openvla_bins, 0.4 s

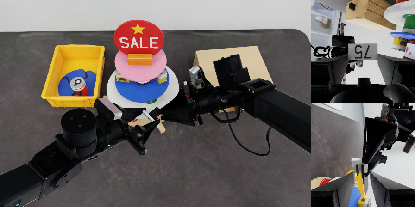R 20 27 592, -95 28 14, -29 -57 -77, 24. L -17 33 594, 79 -35 51, -62 -53 59, 49. Camera 734, -1 -51 -86

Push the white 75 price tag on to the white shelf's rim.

128 128 128 128 128 128 71 128 128 128 128 128 127 20
